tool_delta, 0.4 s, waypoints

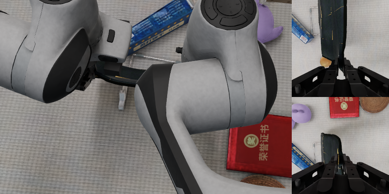R 99 808 270, -1 100 1, -18 1 -98, 9. L -111 808 306, 0 100 2, -18 2 -98, 9. Camera 1103, 0 96 30, 100 0 0

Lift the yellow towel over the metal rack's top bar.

R504518510505501501491 L499515511504500501491
